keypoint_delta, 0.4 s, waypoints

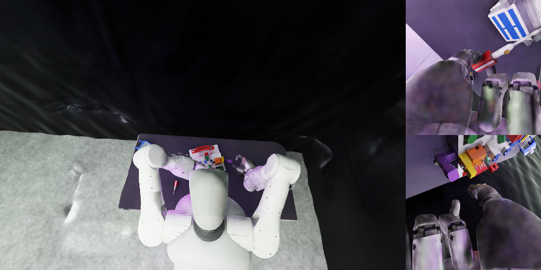R 247 1174 529, -57 71 42, -58 2 -81, 26, tips -39 -77 198, -35 -109 197, -18 -75 99, 1 -78 91, 19 -87 80. L 97 1215 386, 3 100 1, 96 -3 28, 16, tips -40 84 194, -40 109 195, -17 75 101, 3 76 93, 21 82 84. Camera 1324, 2 85 53, 100 -2 0

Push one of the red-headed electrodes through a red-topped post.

R499501500503500503498500496t500499500i501502499 L508502498496500498504500502t500500500
